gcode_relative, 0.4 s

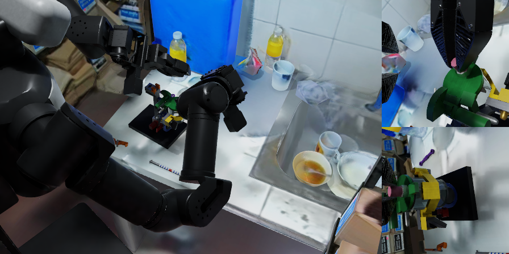R 447 -67 189, -2 70 -71, -100 -1 1, 13. L 512 -19 221, 66 -25 -70, -25 81 -53, 25. Camera -143 -708 1068, 46 46 -76, 71 -70 0

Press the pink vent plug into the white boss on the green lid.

T1 G91 G1 X0.8 Y-0.3 Z2.6 A0.5 B0.2 C-0.1 S25.5
T2 G91 G1 X0.0 Y0.0 Z0.0 A0.0 B0.0 C0.0 S25.8
